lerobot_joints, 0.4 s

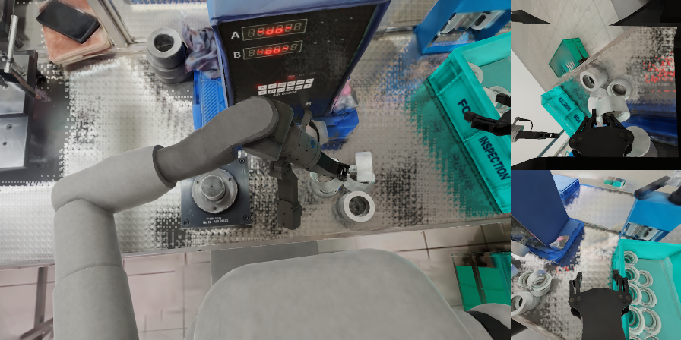R joints -27 43 58 -117 15 55 69, 361 -446 202, 76 28 -58, 36 -93 2, 72. L joints -65 19 70 -106 20 -37 -67, 272 -150 132, -15 -59 -79, 45 67 -59, 11. Camera 131 43 756, 27 -3 -96, -12 -99 0
{"right_j1.pos": -26.7, "right_j2.pos": 42.9, "right_j3.pos": 58.0, "right_j4.pos": -117.1, "right_j5.pos": 15.0, "right_j6.pos": 55.3, "right_j7.pos": 68.6, "right_grip.pos": 100, "left_j1.pos": -64.8, "left_j2.pos": 19.4, "left_j3.pos": 70.3, "left_j4.pos": -106.1, "left_j5.pos": 20.3, "left_j6.pos": -36.6, "left_j7.pos": -66.7, "left_grip.pos": 16}

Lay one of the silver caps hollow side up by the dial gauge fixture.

{"right_j1.pos": -26.7, "right_j2.pos": 42.9, "right_j3.pos": 58.0, "right_j4.pos": -117.1, "right_j5.pos": 15.0, "right_j6.pos": 55.3, "right_j7.pos": 68.6, "right_grip.pos": 100, "left_j1.pos": -76.0, "left_j2.pos": 37.7, "left_j3.pos": 66.6, "left_j4.pos": -118.7, "left_j5.pos": 4.9, "left_j6.pos": -32.4, "left_j7.pos": -75.7, "left_grip.pos": 0}
